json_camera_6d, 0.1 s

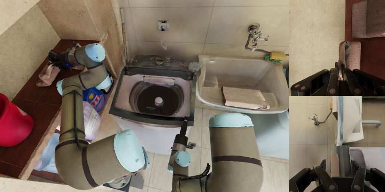R 267 157 999, 34 -79 51, 10 57 81, 71. L -470 -163 785, -89 6 46, 41 55 73, 9. Camera 1047, -13 -54 -83
{"right": {"position": [0.267, 0.157, 0.999], "rotation": [0.934, 0.229, -0.275, 0.099, 0.572, 0.814], "gripper": 0.071}, "left": {"position": [-0.470, -0.163, 0.785], "rotation": [0.209, -0.834, 0.511, 0.411, 0.549, 0.728], "gripper": 0.009}}

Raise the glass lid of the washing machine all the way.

{"right": {"position": [0.267, 0.157, 0.999], "rotation": [0.934, 0.229, -0.276, 0.100, 0.571, 0.815], "gripper": 0.070}, "left": {"position": [-0.457, -0.157, 0.792], "rotation": [0.209, -0.835, 0.510, 0.416, 0.547, 0.726], "gripper": 0.000}}
